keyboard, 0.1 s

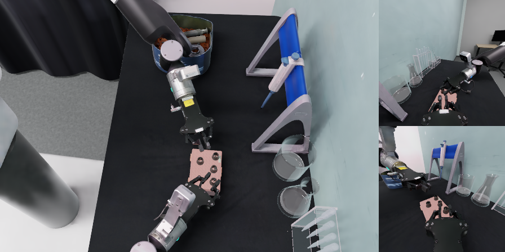R 57 815 280, 62 16 77, 78 0 -63, 24. L 38 760 356, 34 33 -88, -93 -1 -36, 10. Camera 888, 0 88 48, 100 0 0

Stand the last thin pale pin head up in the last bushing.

R> a7 r8 s5 k2 q1 j2 x1 L> a6 r3 w23 i4 e3 j1 x1
